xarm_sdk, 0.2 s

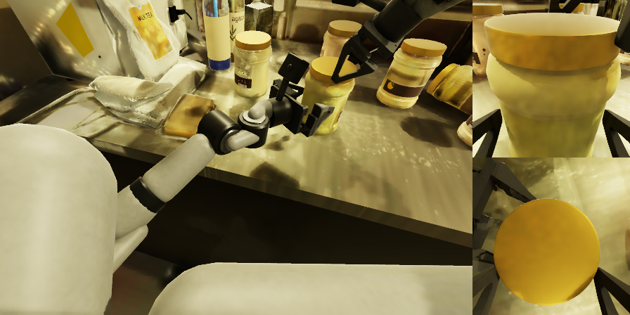R 520 -155 155, 28 37 -89, 81 -58 1, 86. L 518 -109 80, 52 -85 -9, -85 -52 1, 89. Base. Camera 63 59 377, 68 1 -73, 1 -100 0
right.set_servo_cartesian([519.8, -154.9, 155.1, 179.6, -27.6, 54.4])
right.set_gripper_position(815)
left.set_servo_cartesian([517.5, -108.8, 80.2, 172.4, -84.6, -51.0])
left.set_gripper_position(844)
base.move(0.0, 0.0, 0.0)

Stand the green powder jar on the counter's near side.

right.set_servo_cartesian([519.8, -155.9, 153.3, 179.7, -27.3, 54.4])
right.set_gripper_position(638)
left.set_servo_cartesian([519.7, -113.1, 81.7, 172.4, -84.6, -51.0])
left.set_gripper_position(841)
